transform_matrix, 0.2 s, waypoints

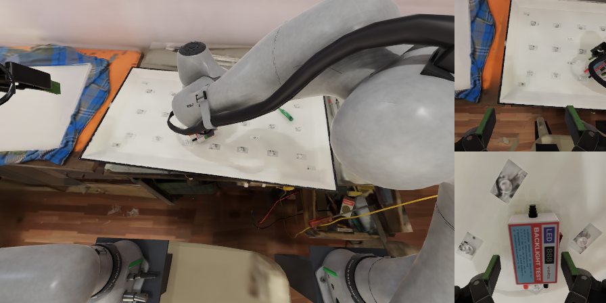R 479 128 59, -4 6 -100, -83 -56 0, 80. L 347 413 411, 49 2 -87, 2 -100 -2, 91. Camera 69 -1 706, 44 4 -90, 4 -100 -2
right matrix: 0.560 -0.827 -0.043 0.479 -0.825 -0.562 0.064 0.128 -0.077 0.000 -0.997 0.059; gripper: 0.080
left matrix: 0.871 0.021 0.491 0.347 0.010 -1.000 0.025 0.413 0.491 -0.016 -0.871 0.411; gripper: 0.091

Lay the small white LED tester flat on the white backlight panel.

right matrix: 0.554 -0.831 -0.053 0.473 -0.829 -0.557 0.060 0.124 -0.080 0.011 -0.997 0.117
